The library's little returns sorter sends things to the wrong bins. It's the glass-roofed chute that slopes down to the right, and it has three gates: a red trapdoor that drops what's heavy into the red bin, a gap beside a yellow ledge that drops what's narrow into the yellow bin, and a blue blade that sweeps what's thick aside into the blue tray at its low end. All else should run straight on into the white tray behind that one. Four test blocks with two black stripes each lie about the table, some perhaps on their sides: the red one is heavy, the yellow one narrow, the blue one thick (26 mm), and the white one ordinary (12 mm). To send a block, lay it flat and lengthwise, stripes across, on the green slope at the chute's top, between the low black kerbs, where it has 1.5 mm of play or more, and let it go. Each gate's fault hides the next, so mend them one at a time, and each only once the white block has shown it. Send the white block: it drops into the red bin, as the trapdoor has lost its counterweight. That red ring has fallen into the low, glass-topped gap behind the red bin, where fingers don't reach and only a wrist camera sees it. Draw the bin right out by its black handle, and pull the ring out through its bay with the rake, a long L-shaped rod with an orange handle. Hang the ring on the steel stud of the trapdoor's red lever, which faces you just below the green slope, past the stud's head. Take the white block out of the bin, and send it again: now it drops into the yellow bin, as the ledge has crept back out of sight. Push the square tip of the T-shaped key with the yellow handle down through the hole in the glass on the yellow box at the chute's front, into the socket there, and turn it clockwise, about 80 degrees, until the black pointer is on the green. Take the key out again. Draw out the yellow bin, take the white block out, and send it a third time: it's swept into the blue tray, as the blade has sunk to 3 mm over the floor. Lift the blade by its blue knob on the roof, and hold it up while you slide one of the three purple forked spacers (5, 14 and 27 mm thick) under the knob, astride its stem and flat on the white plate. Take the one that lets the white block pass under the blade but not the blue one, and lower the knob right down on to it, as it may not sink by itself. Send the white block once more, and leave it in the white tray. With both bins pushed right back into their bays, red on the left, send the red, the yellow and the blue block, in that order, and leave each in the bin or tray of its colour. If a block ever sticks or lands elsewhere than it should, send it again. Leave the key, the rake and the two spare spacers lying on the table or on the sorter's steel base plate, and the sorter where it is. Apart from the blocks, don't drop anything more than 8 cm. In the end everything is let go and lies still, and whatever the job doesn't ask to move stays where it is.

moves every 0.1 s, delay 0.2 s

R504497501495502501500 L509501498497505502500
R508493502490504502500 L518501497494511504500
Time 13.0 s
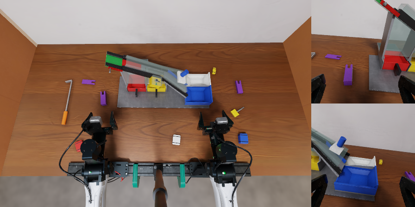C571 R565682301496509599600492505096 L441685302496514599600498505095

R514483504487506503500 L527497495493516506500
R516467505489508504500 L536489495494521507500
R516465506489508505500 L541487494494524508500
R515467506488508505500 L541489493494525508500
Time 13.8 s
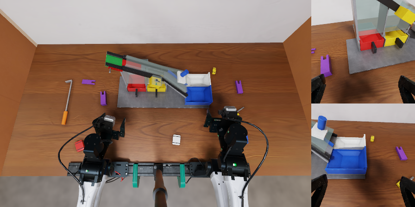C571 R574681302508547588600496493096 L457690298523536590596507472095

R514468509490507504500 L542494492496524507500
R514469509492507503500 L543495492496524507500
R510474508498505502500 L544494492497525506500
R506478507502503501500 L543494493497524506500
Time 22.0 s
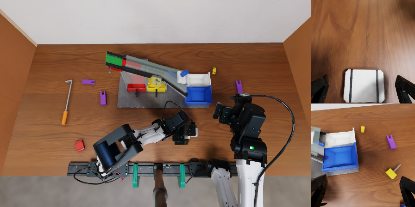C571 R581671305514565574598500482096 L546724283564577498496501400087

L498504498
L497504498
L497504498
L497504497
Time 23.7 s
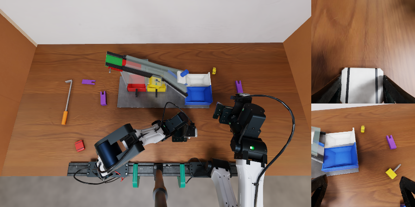C571 R581671305514565574598500482096 L545726282563577498496501400052

L501499500500500500460
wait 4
L498487501
L496474502
L488460510502495500490
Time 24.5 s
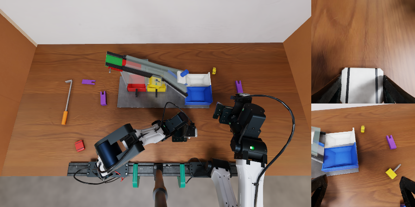C571 R581671305514565574598500482096 L545726282563577498496501400052

L486448521506491498490
L479439532509484497490
L470440540510479499490
L463442541510477500490
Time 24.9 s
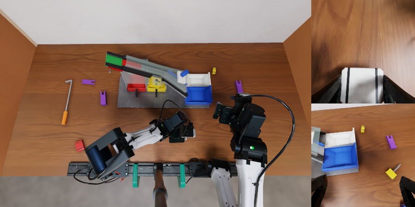C571 R581671305514565574598500482096 L540720281558581497498498400052

L460443539510476501490
L461440537511476501490
L463435536511476501490
L464431536512477500490
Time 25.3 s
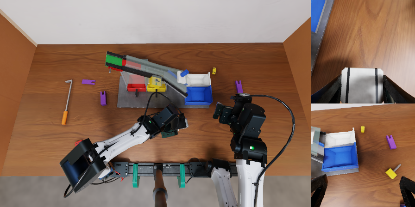C571 R581671305514565574598500482096 L526704290551584516521505402052

L464429536513477499490
L462430534513477500490
L460431532512476500490
L459432532512476501490
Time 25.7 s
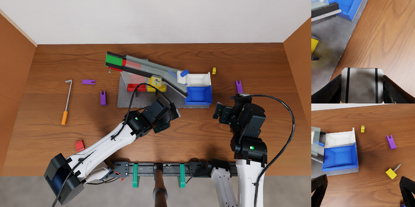C571 R581671305514565574598500482096 L513687297542586531540513409052

L458432532512476501490
L456433533513476501490
L454435534513475501490
L452440536513475502490
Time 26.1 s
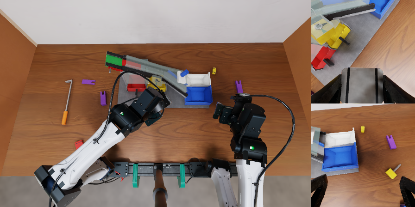C571 R581671305514565574598500482096 L502672303530586542556520420052

L451446538512474503490
L455461539510476505490
L459472539509478505490
L464478534508481505490
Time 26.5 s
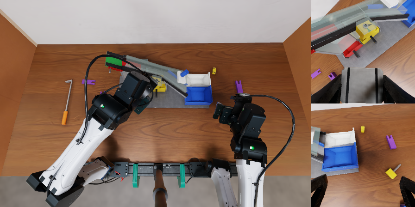C571 R581671305514565574598500482096 L487653314513581557574530440052

L465483535508482505490
L465487537508482504490
L466490538508482504490
L468494539508483504490
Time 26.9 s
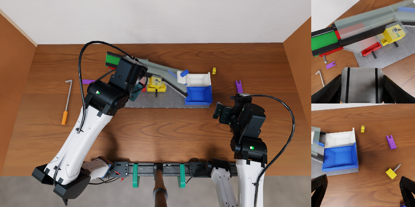C571 R581671305514565574598500482096 L477649325498579562582537456052

L470496540508483504490
L470498541508483504490
L471501541508484504490
L472503538508485504490
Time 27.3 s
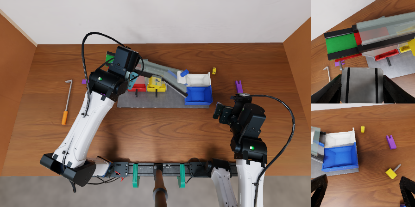C571 R581671305514565574598500482096 L470652337485576563586542471052

L474502534507487504490
L478499527506488504490
L480496524506490503490
L482493521507491502490
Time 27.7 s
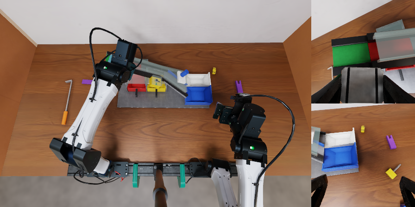C571 R581671305514565574598500482096 L464657348475573563587546482052

L483492519507492502490
L484492516506492502490
L486492515506493502490
L486492514506493501490
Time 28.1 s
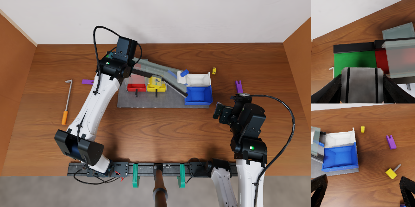C571 R581671305514565574598500482096 L462660353470571563587548488052

L486491514506494501490
L486491514505494501490
L486491513505494501490
L487490510505495501490
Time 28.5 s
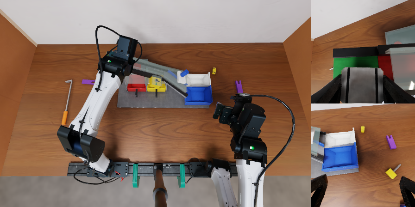C571 R581671305514565574598500482096 L461661356468571563587548490052

L488489508505495501490
L489488507505496501490
L490488507505496501490
L490488506505496501490
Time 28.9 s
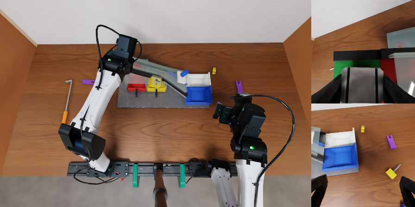C571 R581671305514565574598500482096 L460662357466570563587549492052

L490489506504496501490
L491490505503497501490
L494494503502498501490
L498498501
hold
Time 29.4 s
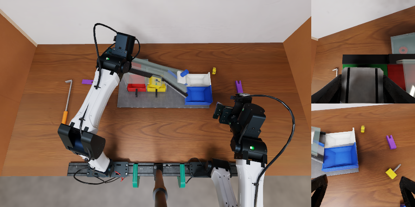C571 R581671305514565574598500482096 L458659359464568564587549496052

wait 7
L499503501500500499490
L497506502
L497507501
L495511499498499499490
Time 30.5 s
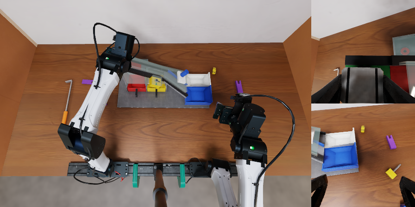C571 R581671305514565574598500482096 L457659360463567565587550498052

L495515498497499499490
L495517498497499499490
L495519497497500499490
L495519496496500500490
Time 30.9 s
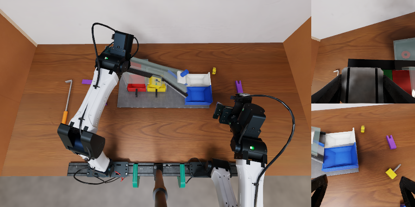C571 R581671305514565574598500482096 L456658361463566566587549500052

L496516495496501500490
L498511496497501499490
L498510495497501499490
L499509495497501499490
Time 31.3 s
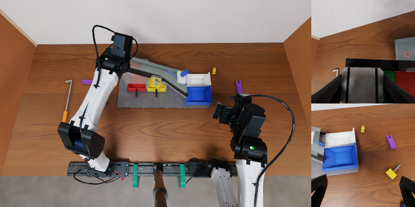C571 R581671305514565574598500482096 L455661361462566565587549500052

L499509495497501499490
L499509495497501499490
L500506496
L500504497
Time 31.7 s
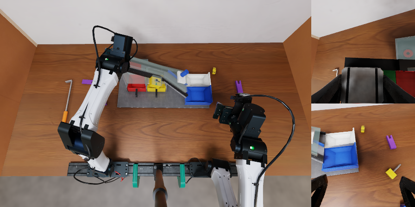C571 R581671305514565574598500482096 L455662361462567564587549500052

L500503497
L500502498
hold
hold
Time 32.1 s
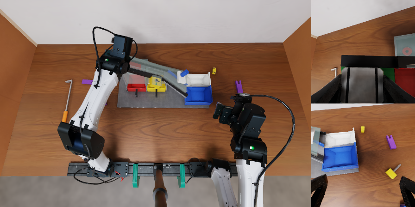C571 R581671305514565574598500482096 L455663360463568564587549499052

L499500499500500500514
L500500499500500501508
L499500499500500501506
L500497500
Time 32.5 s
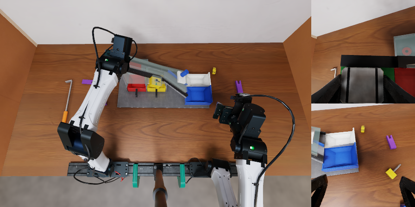C571 R581671305514565574598500482096 L455664360463568563588548499057

L500497500
L500497500
L500497500
L502492499
L505487498
L508480497
L510475497
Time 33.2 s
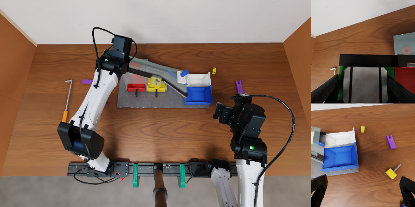C571 R581671305514565574598500482096 L455664360464568563588548498060

L511478501504500499500
L509486503504500499500
L506492503503499499500
L506493503
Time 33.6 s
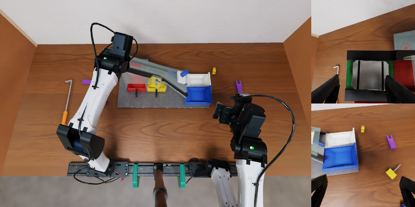C571 R581671305514565574598500482096 L456659358463569562587549497060

L506493503
L507493503
L506495503
L504499503
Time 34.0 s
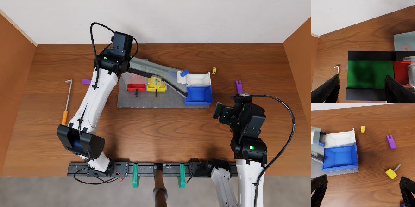C571 R581671305514565574598500482096 L456659358463569562587549498060

L501502502
L500504502
L501504502
L501504501
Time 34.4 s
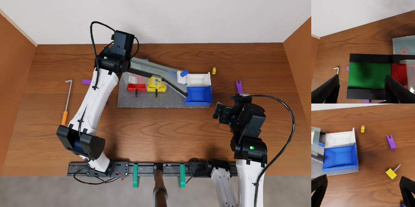C571 R581671305514565574598500482096 L457656358463567564588548500060

L500502501
hold
hold
hold
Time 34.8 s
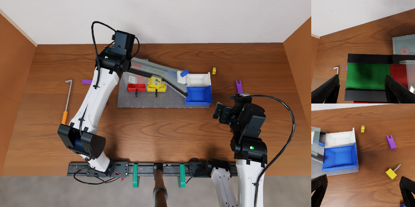C571 R581671305514565574598500482096 L457657358463568563587549499060

L507493489503501497494
L515486478506502493494
L514486477506501493500
L515484470509501489493
L516489465510501486493
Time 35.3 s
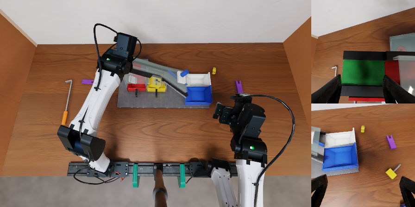C571 R581671305514565574598500482096 L459658357464568564588548499054

L516496464508502487500
L518507467508503486493
L518520470507503485493
L515527472504503487500
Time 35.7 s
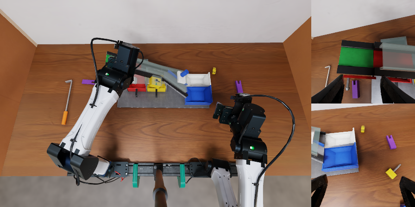C571 R581671305514565574598500482096 L465653347473563572593537502047

L513533478503503488495
L511537482504503489495
L510539483503503490500
L509543484501503491500
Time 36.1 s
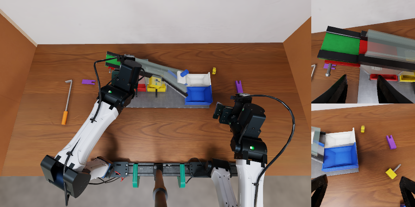C571 R581671305514565574598500482096 L469660341480560577596527503040

L508543487502503491500
L506542488502503491500
L505544488501504492500
L506544489501504492500
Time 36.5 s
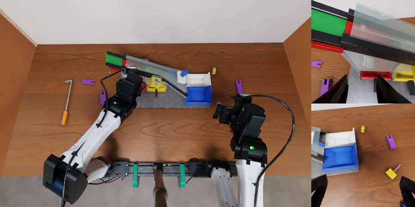C571 R581671305514565574598500482096 L472675338487557581598518503038

L506543490500504493500
L505547491499504494500
L504550491498504495500
L503549490497504496500
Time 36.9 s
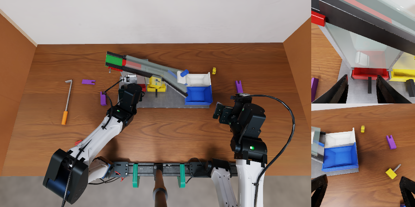C571 R581671305514565574598500482096 L474686338492553585600509503038

L502540490496504496500
L502533491497504497500
L501528492498504497500
L500526492497503497500
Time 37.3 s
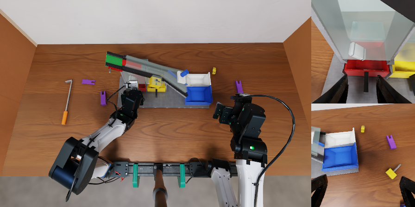C571 R581671305514565574598500482096 L475698337496552586600505501038

L499524492496503498500
L499520493497502498500
L498519493498502498500
L498519492498502498500
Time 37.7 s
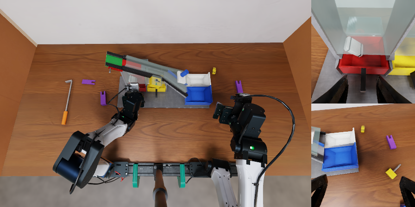C571 R581671305514565574598500482096 L476702337498551586600503500038

L498520492497502498500
L497518492497502499500
L497514492497502499500
L497511492497502499500
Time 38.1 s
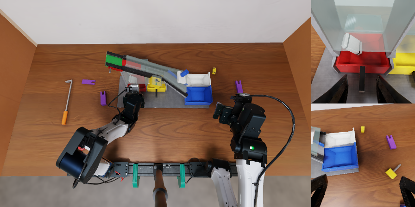C571 R581671305514565574598500482096 L476706337500551586600502500038

L498509493497502499500
L498509493498502499500
L498509493498502499500
L498507494
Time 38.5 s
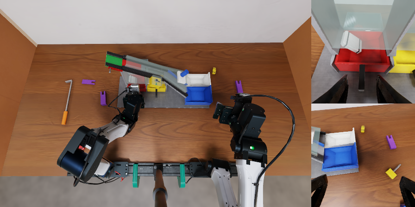C571 R581671305514565574598500482096 L476707337500551586600501499038

L498504497
L498501500
hold
hold
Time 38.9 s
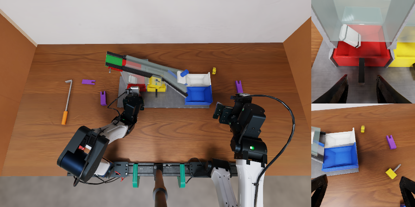C571 R581671305514565574598500482096 L476709335502553585600501497038

hold
hold
L500506504
L500512507
L500514506
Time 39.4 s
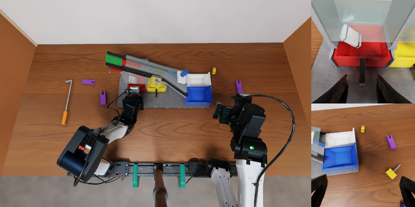C571 R581671305514565574598500482096 L476709335502552585600500497038

L500513506
L502509507
L502509507
L502507507
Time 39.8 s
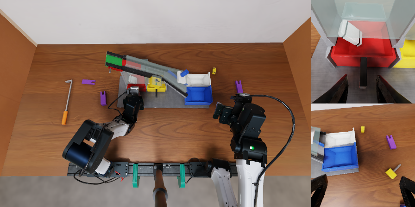C571 R581671305514565574598500482096 L475714337502553585600500498038

L502503507
L503502508
L503502509
L503503510
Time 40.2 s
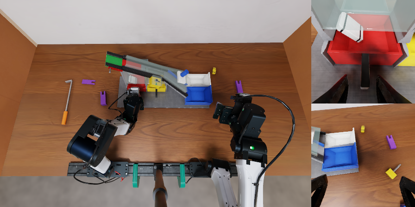C571 R581671305514565574598500482096 L475717337502554584600500498038

L503500509
L504496509
L505493509
L505493509
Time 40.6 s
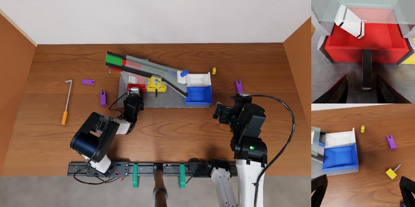C571 R581671305514565574598500482096 L475720338501554584600500498038

L504493509
L504493509
L503495506
L502498503
hold
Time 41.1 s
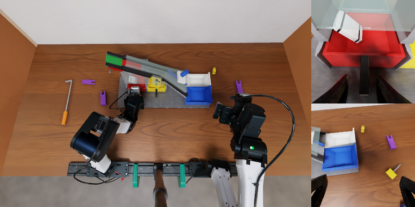C571 R581671305514565574598500482096 L475719339502553585600500498038

hold
hold
hold
L500500500500500500463
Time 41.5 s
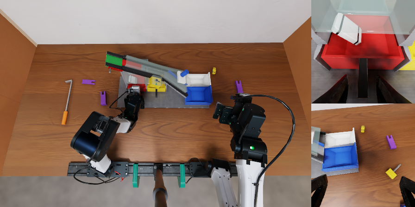C571 R581671305514565574598500482096 L476718340502553585600500498038

L500500500500500500463
L500500500500500500488
L500500500500500500491
L500500500500500500491
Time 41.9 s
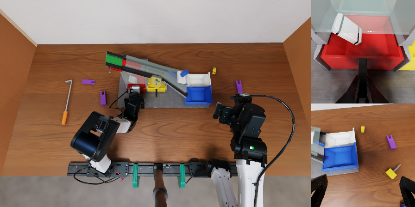C571 R581671305514565574598500482096 L476718340502553585600500498010

L500500500500500500491
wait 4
L500500490
L500500480
L499501466
L498501454
L498501463
L498500466
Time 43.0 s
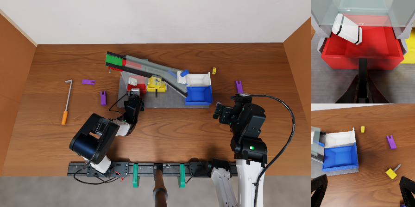C571 R581671305514565574598500482096 L476718335503552585600500497010

L498500467
L497500465
L497500471
L497500475
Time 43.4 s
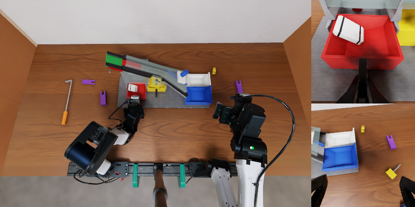C571 R581671305514565574598500482096 L476718325502552585600501497010

L498500478
L497500480
L497500482
L497500483
